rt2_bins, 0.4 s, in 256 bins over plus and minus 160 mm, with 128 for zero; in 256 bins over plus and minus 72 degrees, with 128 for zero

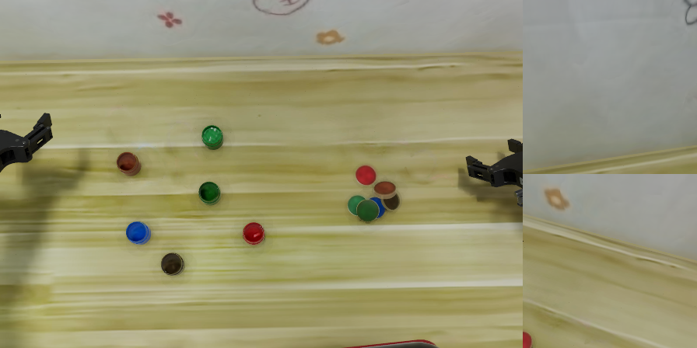R 326 -331 103, 54 13 -83, 27 -96 2, 64. L 416 317 210, 76 -24 -60, -28 -96 4, 64. Camera 157 32 863, 23 -3 -97, -11 -99 0

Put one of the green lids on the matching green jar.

0 119 150 124 129 138 135 0 128 128 128 128 128 128 0
